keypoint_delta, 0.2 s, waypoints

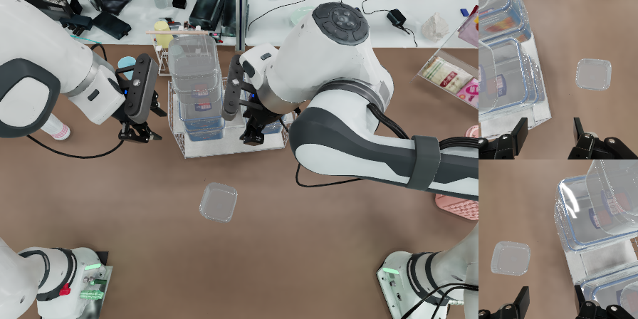R 17 542 327, -31 94 16, 12 -13 98, 57. L -193 529 323, 35 93 9, -11 13 -99, 57. Camera 909, 0 91 40, 100 0 0

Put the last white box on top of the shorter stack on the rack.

R509554459497499510501499500 L497560480500499502504500492
